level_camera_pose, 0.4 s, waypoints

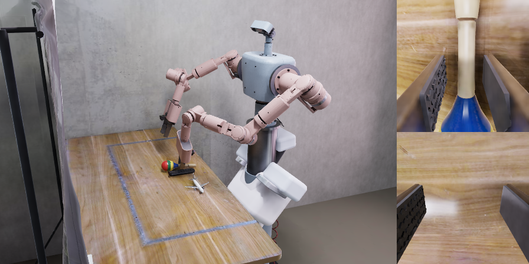R -192 731 1987, -34 93 -12, -33 0 94, 62. L -90 848 1815, -11 92 37, 27 39 -88, 29. Camera 873, 0 34 94, 100 0 0
R452683747466593488467500594062 L477712704489592537527539412029

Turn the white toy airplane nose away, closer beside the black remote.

L480703698489593534538536415056
